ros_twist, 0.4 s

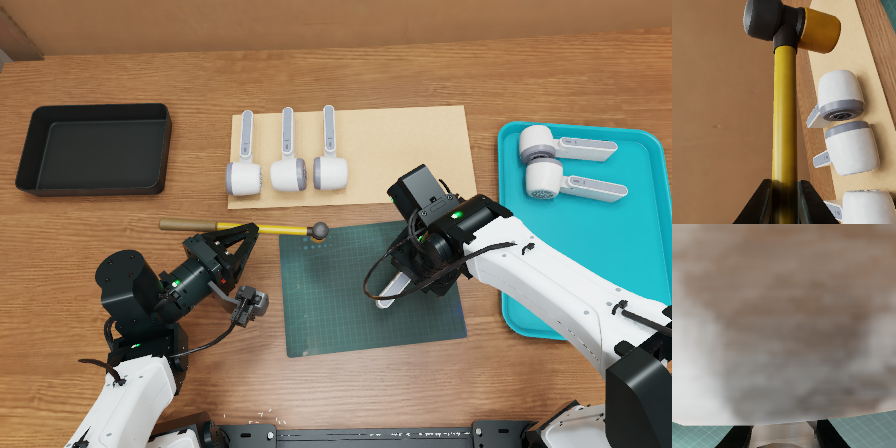R 263 -67 65, 8 15 -99, -66 -74 -16, 21. L 297 176 153, 71 -67 -21, -17 13 -98, 13. Camera 65 39 801, 35 2 -94, -1 -100 -2

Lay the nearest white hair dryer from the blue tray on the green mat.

right_twist: {linear: {x: -0.007, y: 0.018, z: -0.034}, angular: {x: -0.04, y: 0.05, z: 0.04}}
right_gripper: {position: 0.000}
left_twist: {linear: {x: 0.000, y: 0.000, z: 0.000}, angular: {x: 0.00, y: 0.00, z: 0.00}}
left_gripper: {position: 0.000}
